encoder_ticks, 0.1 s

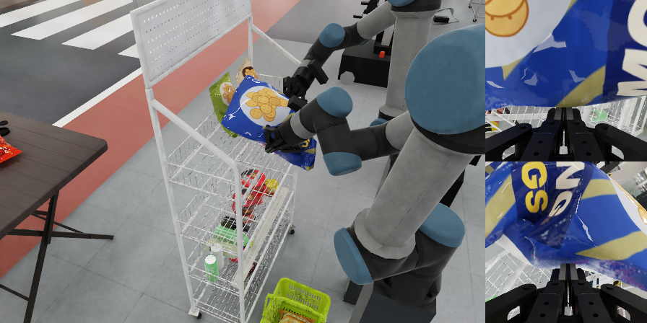R joints -219 -79 120 -74 -36 -208, 451 -187 1047, 14 94 -32, 60 18 78, 1. L joints -230 -98 148 -174 -72 33, 424 66 1038, 59 -22 -78, -80 -27 -53, 1. Camera 186 848 1649, 30 -72 -63, -92 -38 0
-444,1144,3417,1206,1643,-315,1,-574,929,3727,68,1233,2425,1

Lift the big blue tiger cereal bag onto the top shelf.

-384,1199,3344,1213,1705,-385,0,-558,999,3706,-34,1318,2462,0
